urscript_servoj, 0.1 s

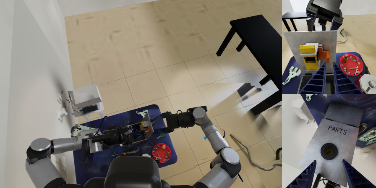R joints -51 -62 52 -69 -140 66 -32, 411 -140 214, 6 83 -56, -91 -19 -37, 59. L joints -59 60 -83 -110 50 -5 80, 353 -49 210, 26 -90 -34, -96 -28 0, 17. Camera 73 -40 1272, 46 0 -89, 1 -100 1
servoj([-0.8865, -1.0761, 0.9020, -1.2025, -2.4424, 1.1455, -0.5661]) # right
rq_move(109) # right
servoj([-1.0264, 1.0477, -1.4470, -1.9175, 0.8755, -0.0797, 1.4005]) # left
rq_move(212) # left

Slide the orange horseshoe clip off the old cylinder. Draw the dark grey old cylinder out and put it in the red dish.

servoj([-0.8885, -1.0642, 0.9062, -1.2024, -2.4354, 1.1334, -0.5643]) # right
rq_move(107) # right
servoj([-1.0299, 1.0257, -1.4443, -1.8971, 0.8776, -0.0750, 1.3999]) # left
rq_move(210) # left
